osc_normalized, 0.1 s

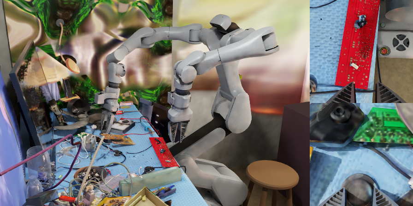R 625 -100 28, 24 9 -97, 34 -94 0, 34. L 395 339 131, 1 -17 -98, -100 -4 0, 27. Camera 965 1626 817, -32 -88 -34, -94 34 0

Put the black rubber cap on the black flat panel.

[0.001, 0.001, 0.061, 0.000, 0.000, 0.000, 1.00, 0.000, 0.000, 0.000, 0.000, 0.000, 0.000, 0.54]
